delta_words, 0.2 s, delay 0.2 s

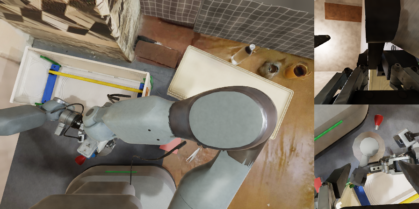R -255 756 -89, -32 91 -26, -82 -13 56, 81. L -231 838 -89, 88 12 -45, -16 99 -5, 20. Camera 1137, -2 100 9, 100 2 0

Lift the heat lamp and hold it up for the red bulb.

R left 4 down 5 near 13 tipaway 1 ccw 6 tipright 1 close 1 L right 1 tipaway 0 close 20
